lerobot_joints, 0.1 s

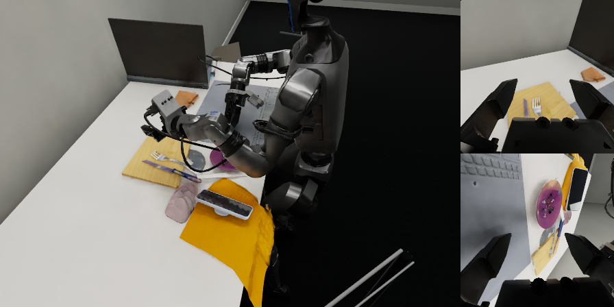R joints -46 -31 35 11 -44 -64 44, 214 20 68, -10 71 -70, -9 69 72, 82. L joints -26 29 23 -25 -19 63 -23, 361 199 165, 91 -28 -31, -28 -96 6, 82. Camera -84 724 670, 28 -66 -69, -92 -39 0
{"right_j1.pos": -45.9, "right_j2.pos": -30.9, "right_j3.pos": 35.3, "right_j4.pos": 11.1, "right_j5.pos": -43.8, "right_j6.pos": -64.0, "right_j7.pos": 44.0, "right_grip.pos": 100, "left_j1.pos": -25.7, "left_j2.pos": 29.2, "left_j3.pos": 23.4, "left_j4.pos": -25.1, "left_j5.pos": -18.9, "left_j6.pos": 62.7, "left_j7.pos": -23.3, "left_grip.pos": 100}

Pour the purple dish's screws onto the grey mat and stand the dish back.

{"right_j1.pos": -48.0, "right_j2.pos": -30.4, "right_j3.pos": 38.0, "right_j4.pos": 11.9, "right_j5.pos": -44.8, "right_j6.pos": -67.6, "right_j7.pos": 43.4, "right_grip.pos": 100, "left_j1.pos": -25.7, "left_j2.pos": 29.2, "left_j3.pos": 23.4, "left_j4.pos": -25.1, "left_j5.pos": -18.9, "left_j6.pos": 62.7, "left_j7.pos": -23.3, "left_grip.pos": 100}
